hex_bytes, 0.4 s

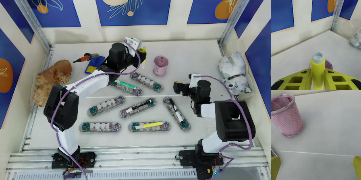R 254 876 554, -23 42 88, 97 17 17, 93. L 25 705 626, 69 25 68, 72 -13 -69, 14. Camera 956, -2 86 50, 100 2 0

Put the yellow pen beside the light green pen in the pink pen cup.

8008008008008008000006F2859A8182B7F9792FFF
